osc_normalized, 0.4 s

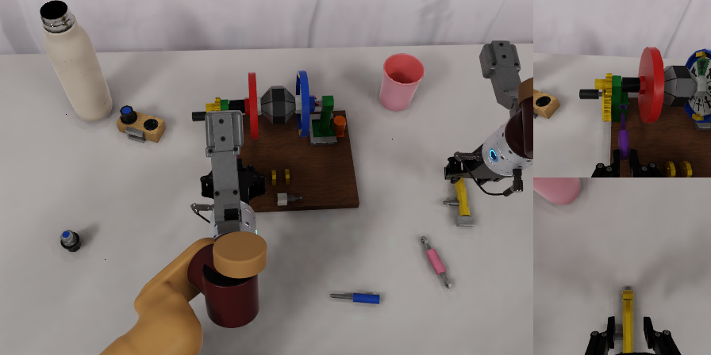R 586 -282 44, 29 -3 -96, -12 -99 0, 31. L 620 63 57, 86 -1 -51, -1 -100 0, 11. Camera 172 42 774, 51 -3 -86, -6 -100 0

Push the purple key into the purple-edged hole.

[0.000, 0.000, 0.000, 0.000, 0.000, 0.000, 0.08, 0.007, -0.004, 0.005, 0.000, 0.000, 0.000, 1.00]
